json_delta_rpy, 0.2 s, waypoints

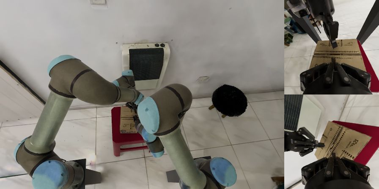R 353 6 588, 55 21 -81, -69 -44 -58, 0. L 431 6 589, -55 -21 -81, -7 98 -20, 0. Camera -22 49 1617, 50 -8 -86, -3 -100 8

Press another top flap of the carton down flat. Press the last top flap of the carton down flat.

{"right": {"position": {"x": 4.9, "y": -14.3, "z": 34.8}, "rotation": {"roll": 0.1, "pitch": 0.0, "yaw": 0.0}, "grip": 0.46}, "left": {"position": {"x": -1.1, "y": 14.3, "z": 35.0}, "rotation": {"roll": -0.5, "pitch": 0.0, "yaw": -0.1}, "grip": 0.47}}
